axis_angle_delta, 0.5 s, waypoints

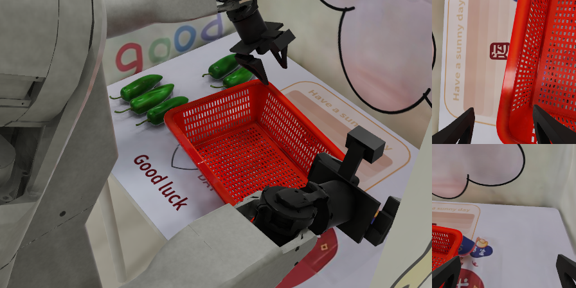R 439 -257 269, 92 -2 -38, -1 -100 2, 89. L 635 126 164, 24 -43 -87, -96 0 -27, 55. Base. Head 0 61. Camera -75 -506 870, 47 54 -70, 76 -66 0

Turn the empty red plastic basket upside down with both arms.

right position: 0.0 0.0 0.0; rotation: 0.06 1.00 -0.05 0.3
left position: 0.8 2.1 0.4; rotation: 0.80 0.43 -0.41 15.9; gripper: 5.5
base: 0.0 0.0 -0.1
head: 0.0 -0.2
